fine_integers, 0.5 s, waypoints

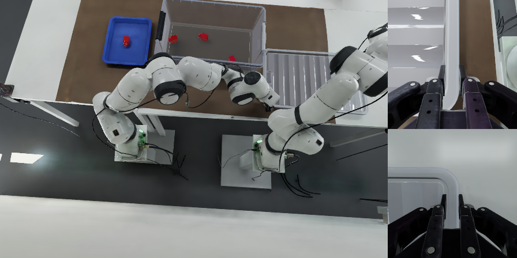R 521 -919 33, 24 3 -97, -1 -100 -4, 21. L 205 -386 29, -1 -55 -83, -100 1 0, 20. Camera -277 30 1180, 26 1 -97, 8 -100 1
52128,-91886,3277,-30812,260,-3828,2053,20519,-38639,2932,18759,-18963,5644,1966

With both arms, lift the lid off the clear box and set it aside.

52057,-92834,2122,-31082,324,-4217,31,20900,-39409,1997,18392,-18796,6110,0
